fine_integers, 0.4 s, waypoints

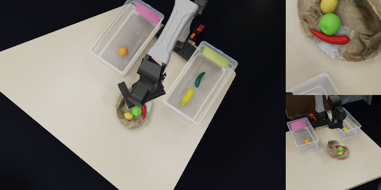R 244 72 153, 12 9 -99, -44 -89 -13, 31. Camera 421 134 1092, -13 -10 -99, -61 79 0
24361,7161,15283,-29435,7048,-1490,3147

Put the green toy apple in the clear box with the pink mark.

32748,4033,12885,-27882,9870,-499,3182
